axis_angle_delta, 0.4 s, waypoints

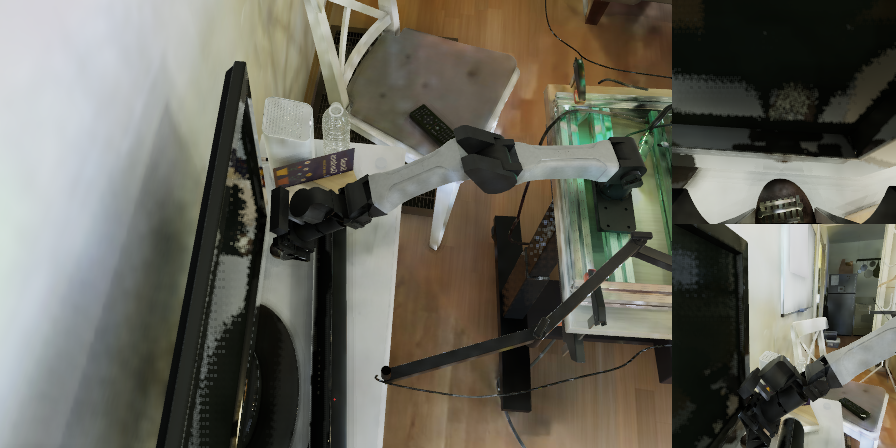R 665 123 64, 76 5 -64, 8 -100 1, 49. Camera 507 704 1321, 4 -46 -89, -100 -7 -1

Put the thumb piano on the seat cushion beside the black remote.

position: -0.8 0.0 7.5; rotation: 0.99 0.14 0.07 0.4; gripper: 4.5
